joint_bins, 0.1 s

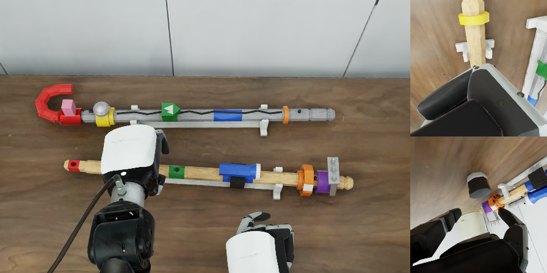R joints 7 2 36 -27 -153 2 34, 364 -104 63, 54 -57 -62, 83 50 26, 60, tips -11 116 183, -8 195 178, -16 123 109, -30 128 112, -51 130 118. L joints -25 -13 0 -14 101 13 -56, 490 83 66, 9 -35 -93, 98 -12 13, 47, tips 51 127 169, 46 193 165, 39 129 100, 54 130 101, 76 130 103. Camera 150 8 844, 46 0 -89, 1 -100 0

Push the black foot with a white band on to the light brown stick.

126 128 131 130 125 128 131 152 128 128 128 128 128 128 128 128 128 128 128 128 128 128 128 128 128 128 129 128 128 130 115 128 128 128 128 128 128 128 128 128 128 128 128 128 128 128
